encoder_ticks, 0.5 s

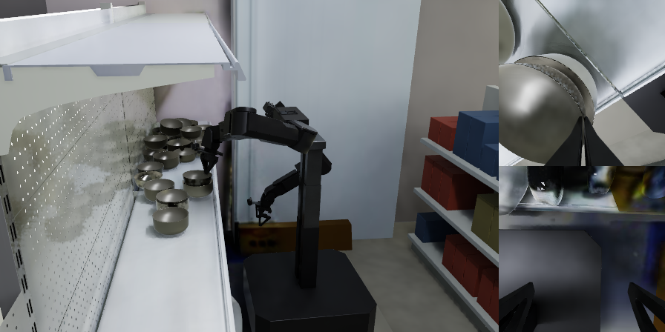R joints 40 5 -1 -99 -4 0 39, 214 -232 -362, 35 0 -94, 0 -100 1, 99. L joints 115 -38 -118 121 98 33 -71, 508 168 90, 22 12 -97, -69 -68 -24, 2. Torso joints 120. Base. Camera 568 2039 795, -12 -93 -34, -99 13 0
2499,2102,2037,918,1997,2050,2497,99,3360,1620,703,3422,3163,2424,1240,2,120,0,0,2048

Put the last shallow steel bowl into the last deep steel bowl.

2499,2102,2037,918,1997,2050,2497,99,3354,1620,703,3424,3158,2429,1244,0,120,0,0,2048
